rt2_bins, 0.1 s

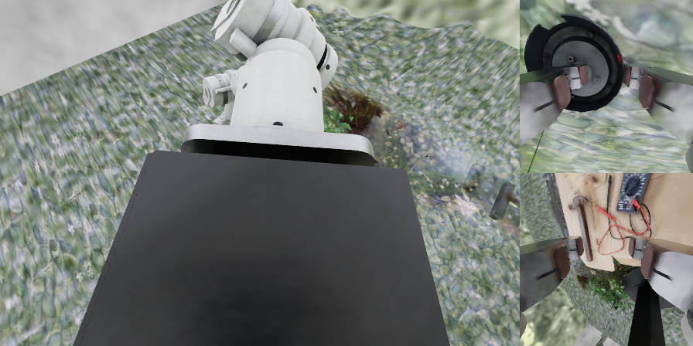R 519 -312 863, 35 30 -89, -68 -57 -46, 101. L -177 786 11, 1 0 -100, -87 50 -1, 74. Base. Head 95 62. Camera -4 64 1236, -4 47 -88, 100 9 0

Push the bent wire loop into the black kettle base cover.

0 128 128 128 128 128 128 1 129 127 128 128 128 128 70 128 128 128 128 128
